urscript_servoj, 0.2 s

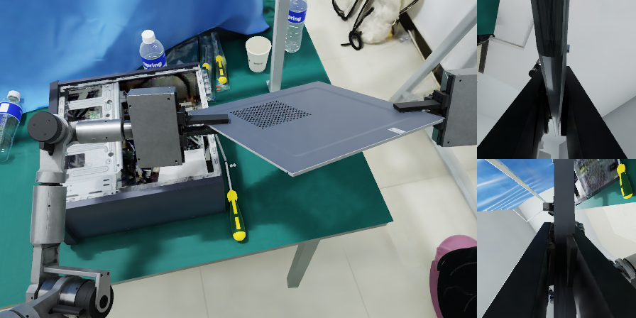R joints 124 -66 -55 -47 105 111 37, 449 -323 297, 0 100 0, -54 0 -84, 8. L joints 37 111 -117 -77 -67 85 -59, 451 23 297, 0 -100 0, 54 0 84, 8. Camera -12 31 916, 53 -4 -85, -9 -100 0
servoj([2.1561, -1.1467, -0.9644, -0.8223, 1.8380, 1.9455, 0.6428]) # right
rq_move(227) # right
servoj([0.6541, 1.9387, -2.0475, -1.3356, -1.1708, 1.4797, -1.0344]) # left
rq_move(227) # left

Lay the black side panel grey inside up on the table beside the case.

servoj([2.1555, -1.1348, -0.9689, -0.8097, 1.8459, 1.9505, 0.8962]) # right
rq_move(255) # right
servoj([0.6638, 1.9203, -2.0010, -1.3220, -1.2034, 1.4400, -1.2944]) # left
rq_move(255) # left
